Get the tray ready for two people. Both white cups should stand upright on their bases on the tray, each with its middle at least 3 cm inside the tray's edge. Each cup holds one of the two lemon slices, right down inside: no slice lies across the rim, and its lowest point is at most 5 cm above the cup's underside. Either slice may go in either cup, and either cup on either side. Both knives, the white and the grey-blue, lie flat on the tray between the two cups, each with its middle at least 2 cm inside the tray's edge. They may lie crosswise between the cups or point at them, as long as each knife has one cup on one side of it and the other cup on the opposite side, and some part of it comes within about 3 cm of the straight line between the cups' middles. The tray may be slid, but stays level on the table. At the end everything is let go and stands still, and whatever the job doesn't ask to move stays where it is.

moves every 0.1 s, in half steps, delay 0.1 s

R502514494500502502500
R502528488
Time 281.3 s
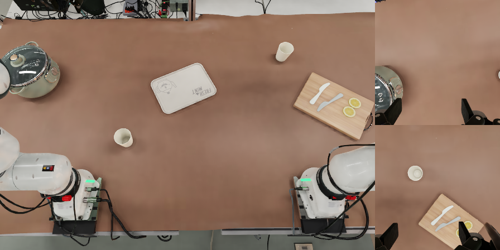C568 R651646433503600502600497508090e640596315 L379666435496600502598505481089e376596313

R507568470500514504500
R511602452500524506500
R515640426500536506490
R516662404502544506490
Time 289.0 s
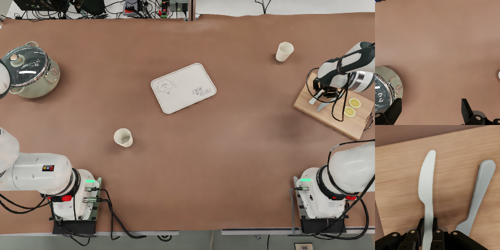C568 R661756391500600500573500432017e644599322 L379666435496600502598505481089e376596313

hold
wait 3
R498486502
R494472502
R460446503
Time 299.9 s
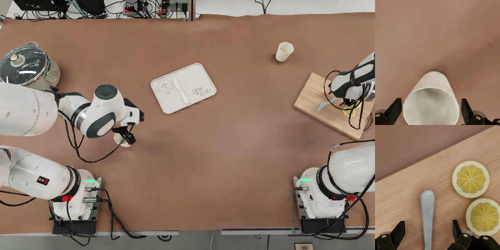C568 R683755387513599506552499415074e647599321 L423746331491599490575500434089e385588278

R496496498
R496496498
R496496498
R496496498
R496496498
R496496498500500502460 L500502500498500502460
R496496498500500502460 L498502500498500502460
R498496498500500502460 L500502500498500502460
R500494496500500500460 L500502502500500500460
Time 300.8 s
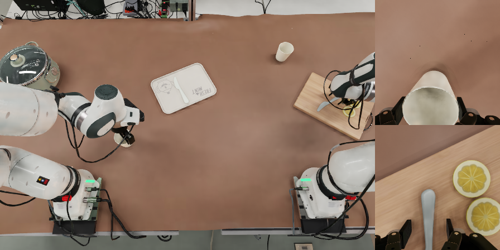C568 R682755387512599507552499415049e647599321 L423746330490599489575500434078e385588278

R502494496500502500460 L502502502500500500460
R502494496500502500468 L502502502500500500460
R502496496500502500479
R502498494500502500485
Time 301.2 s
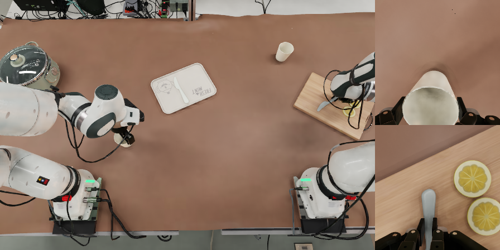C568 R682755387512599507552500415016e647599321 L423746330490599489575501434078e385588278

R502498494500502500485
R502500494500500500485
hold
hold
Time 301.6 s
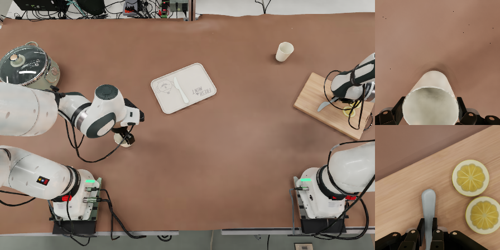C568 R682755386512599507552500415016e647598320 L423746330490599490575501434078e385588278

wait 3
R496486504
R494470504
R458446507
R422426511
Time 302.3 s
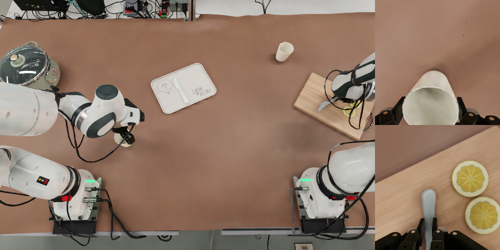C568 R682753387512599508552500415016e647598318 L423746330490599490575501434078e385588278

R366428516
R324438519
R300462521498496502490
R294484520498490500490
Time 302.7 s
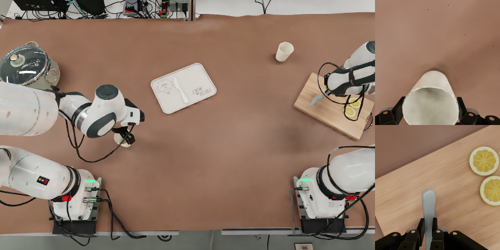C568 R665744390512599508553500415016e643594309 L423746330490599489575501434078e385588279

R300498525498478498490
R306506527498470498490
R307510533498458498490
R309512541498450496490
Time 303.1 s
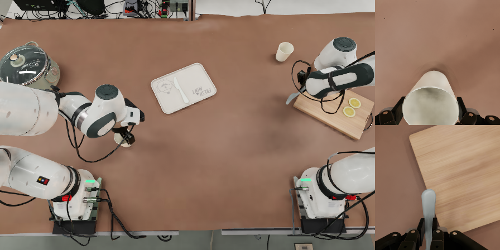C568 R633741392509599510564502423016e637593306 L423746330490599489575501434078e385588279

R305518545496446496490
R303526547496442496490
R301534551494438496490
R299540551494438496490
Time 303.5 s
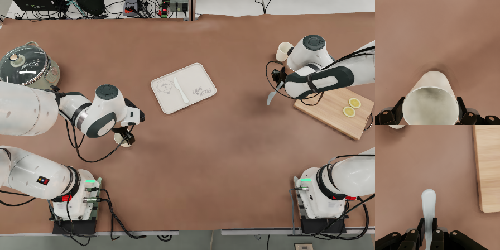C568 R604739396506599514582502443016e630594309 L423746330490599489575501434078e385588279

R295542551494438496490
R291544550496438496490
R289546548496436496490
R289548548496436496490
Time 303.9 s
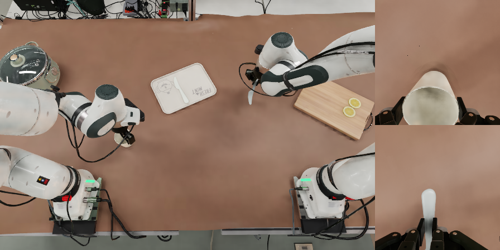C568 R575741401502599515596502472016e622599317 L423746330490599489575501434078e385588279

R289550548496436496490
R287552548496438496490
R285556548496438496490
R283558548496438496490
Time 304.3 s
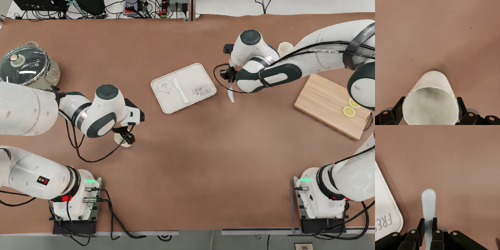C568 R546742405498599515600501504016e612607326 L423746330490599489575501434078e385588279

R281562548496442496490
R281564548498446496490
R295564545498458496490
R309566541498468498490
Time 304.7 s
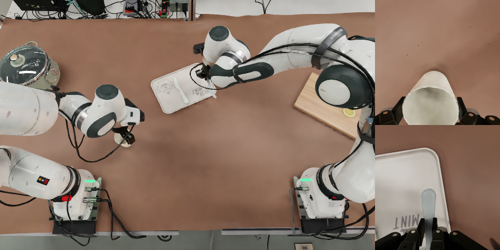C568 R517744410495599514595500532016e600621334 L423746330490599489575501434078e385588279

R351562533496480498490
R388558528498488498490
R432552521498494498490
R462546513
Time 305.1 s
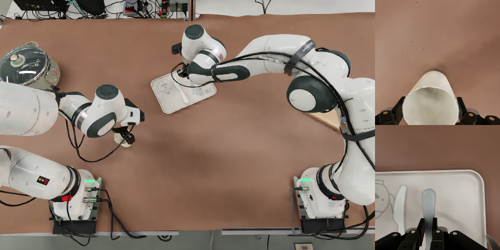C568 R496747414494599513590500543016e590637338 L423746330490599489575501434078e385588279

R480540506
R490538500
R490536496
R492538494
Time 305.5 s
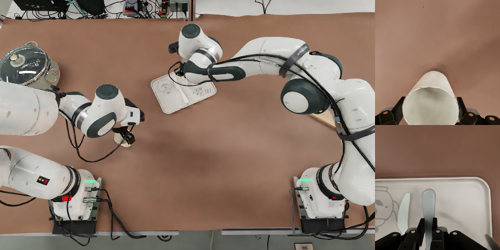C568 R494747416493599514590500543016e588641339 L423746330490599489575501434078e385588279

R490536494
R490530496
R492518500
R496504502
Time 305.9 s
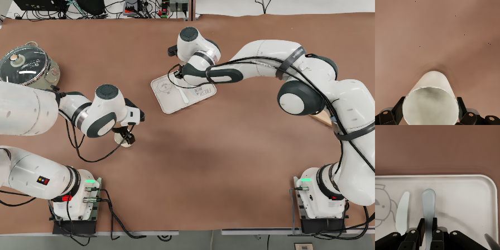C568 R493752415495599513590499544016e586645339 L423746330490599489575501434078e385588279

R500494502
R502490500
R504492498
R504496496
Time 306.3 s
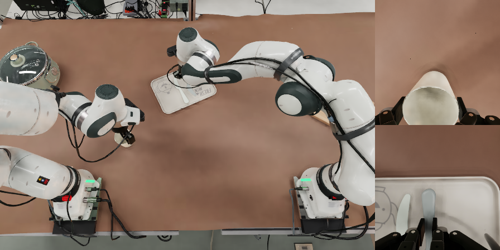C568 R492753416494599513590500543016e586646339 L423746330490599489575501434078e385588279

R506496496
R506496496
R506496496
R506496496
R506496496
R502508496
R500520496
R498534498
R494542502
R492544506
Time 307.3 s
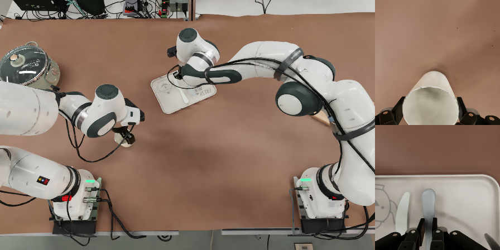C568 R493754415495599512590499544016e586646339 L423746331490599489575501434078e385588279

R490544508
R488536512502500502517
R486526514502500504517
R486516516504500504517
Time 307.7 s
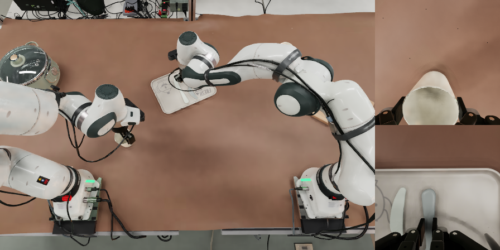C568 R494758413496599510590499544020e585648340 L423746331490599489575501434078e385588279

R486508514504500504508
R492494514504500504500
R496482512504500504500
R534464503504500504500
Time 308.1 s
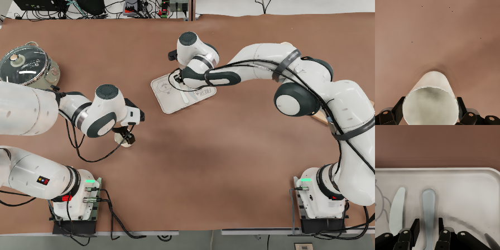C568 R494758413496599510590499544033e586647340 L423746331490599489575501434078e385588279

R572448493
R628450478
R671452465
R697464451500504502500
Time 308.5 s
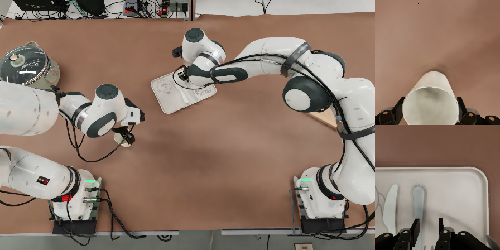C568 R502752414495599512590499544033e591638339 L423746331490599489575501434078e385588279

R707472440500508502500
R705480433498512502509
R699482431498514502509
R693484435498518504514
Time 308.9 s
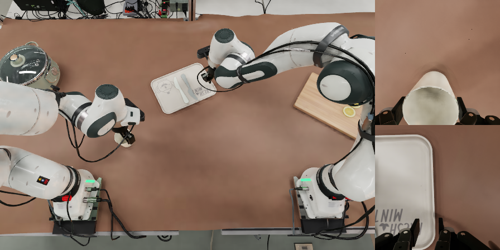C568 R531749409498599511591498541037e605618335 L423746331490599489575501434078e385588279

R687482441498522504506
R685482445498526506511
R683480451498528506506
R679480455498528506511
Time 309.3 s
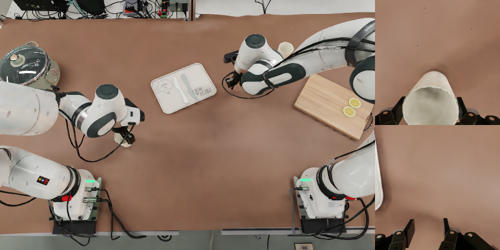C568 R561749400500600509595497532050e617606327 L423746331490599489575501434078e385588279

R679478459500528506506
R677480461500528506511 L500486500
R675480463502528506506 L500470502
R675480465502528506511 L516436524
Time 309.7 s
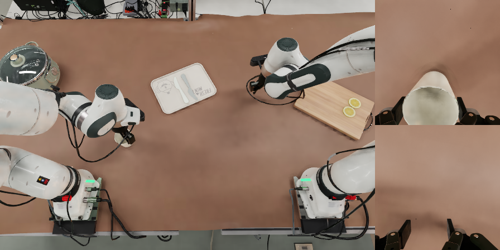C568 R589749393502600505598497520061e627599319 L423746331490599489575501434078e385588279

R673480467504528506506 L531402547
R675480469504528506511 L562400595
R675480471504528506506 L586410631
R674482473504528504510 L601438654500498500490
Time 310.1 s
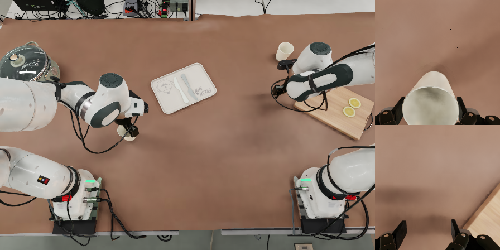C568 R617749385502600502600498507072e634594311 L429738339490599490575501434078e385589279

R674482477504528504506 L613470660496496500490
R674484479506528504505 L625498660492494500490
R676486481506528504500 L631514660488494502490
R678488481506526502500 L635522662488494502490
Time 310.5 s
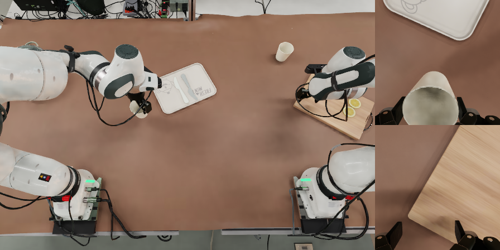C568 R642748379502600499600498497081e640593307 L442730361491599494576503435078e388590292

R680490483506526502500 L633522664490494502490
R680496483506524502500 L619536648492496502490
R682500483504522502500 L606548626494496504490
R670514489504518502500 L577550577496498504490
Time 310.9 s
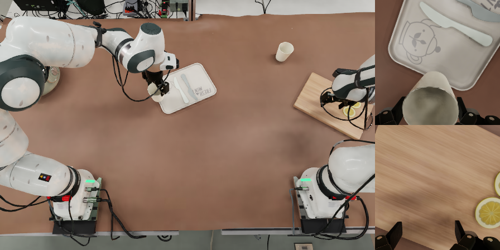C568 R672749371501600498599499484081e646592305 L460737388493599490578500438078e396604322

R658526497504514500500 L553544539496500506490
R618540510502510500500 L530522509498502506490
R584548519502506498500 L516500494500504506490
R500500500500500500500 L500500500500500500490
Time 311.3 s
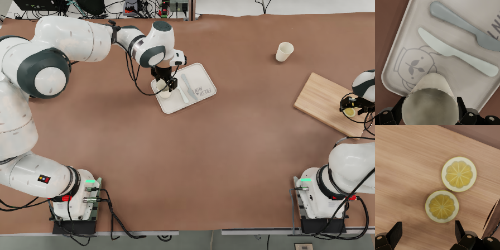C568 R691750365499600498598500478081e651593306 L467745397493599488580498440078e400614333

R500500500 L500500500
R498488504
R508484510
R514484514 L502500496
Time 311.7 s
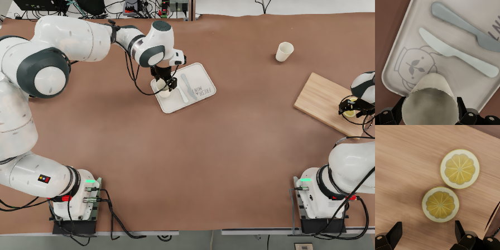C568 R691753363498600496598501479081e653594309 L467745398493599488580498440078e400614333

R514482516 L504500494
R514482516 L504500494
R514482516 L504500494
R512484516 L504500494
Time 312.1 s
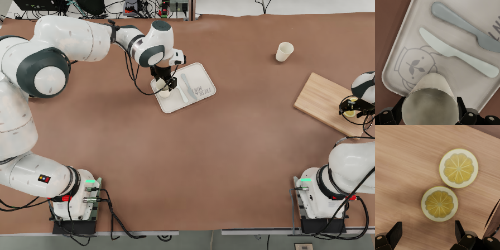C568 R691753363498600496598501479081e652594309 L466745398493599488580498440078e400614333

R510488514 L504500494
R506496510 L504500494
R504500506 L504500494
R502504502 L504500494
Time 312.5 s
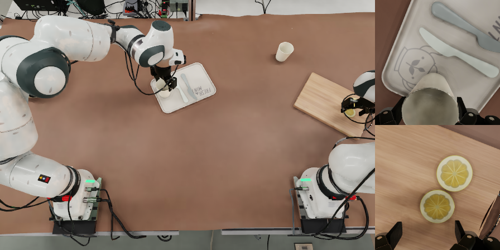C568 R692750365499600498598500479081e652594307 L466745398493599488580498440078e400614333

R502504502 L504500494
R502504502 L504500494
R508502508 L504500494500502502514
R516500514498502498500 L504500494500502502512
R526498522 L504500494500502502512
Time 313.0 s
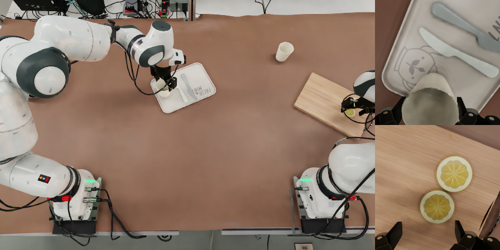C568 R692750365499600499598500479081e652594307 L466745398493599488580498440079e400614333

R532500529 L504498494500502502508
R532502527 L506490498
R530506523494500502500 L506482502
R522520512494500502500 L504480504
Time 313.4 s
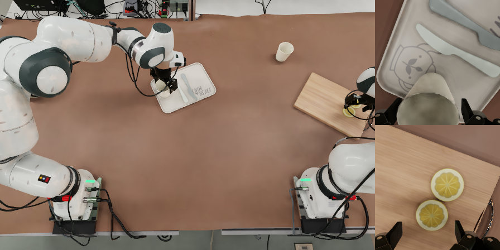C568 R696748369501600501598499478081e652594307 L467748396493599487580498440089e400615334

R514530506494500502500 L500482502
R508538498494500502500 L494486500
R504536498494500502500 L490490498
R504534500 L490492496
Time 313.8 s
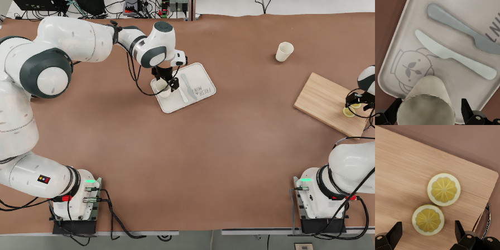C568 R698749370501600499598499479081e653595310 L468746398493599489580498439089e401615333

R506532504 L492496494
R504530506 L494498492
R504530506 L496500492
R502528506 L496502494
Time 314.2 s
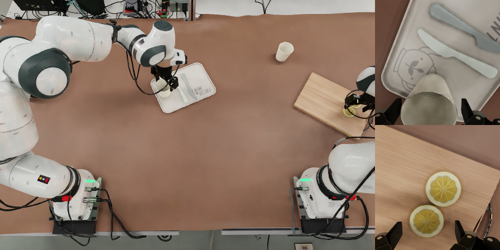C568 R698751370501600498598499479081e654596312 L467745398492599489580499439089e401614333

R502526506 L498502496
R502522506
R502520506
R502518506
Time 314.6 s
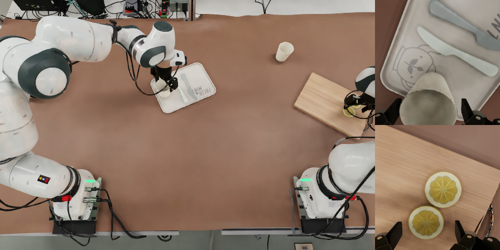C568 R698752370501600498598499479081e654596313 L467745397492599488580499439089e401614333

R502518504
R502516504
R504514502
R504508500
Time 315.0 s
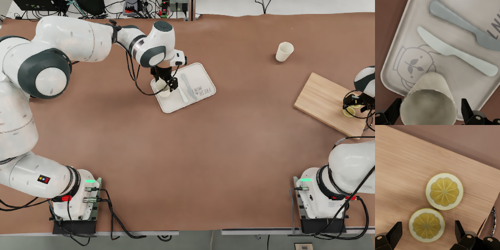C568 R698754371500600498598499479081e654597315 L467745397492599488580499439089e401614333

hold
hold
R498494500
R496494500
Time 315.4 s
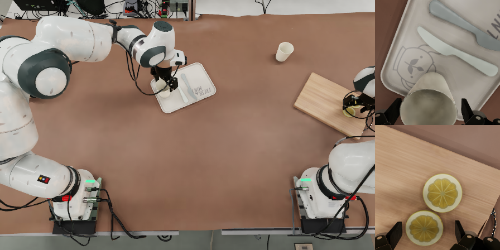C568 R699755371500600497598499478081e655598316 L467745397492599488580499439089e401614333

R496494498
R496494498
R496494498
R496494498
R496494498
R496494498
R496480498
R496464498
R494466494
R490472488
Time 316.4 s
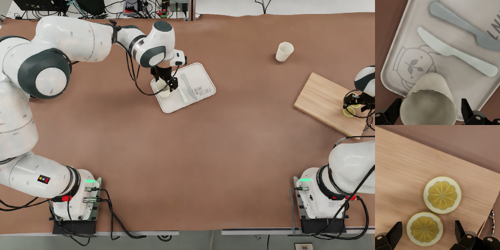C568 R699753372500600499598499479081e655597315 L467745397492599489580499439089e401614333

R490488484
R492504482
R494510482
R496514486
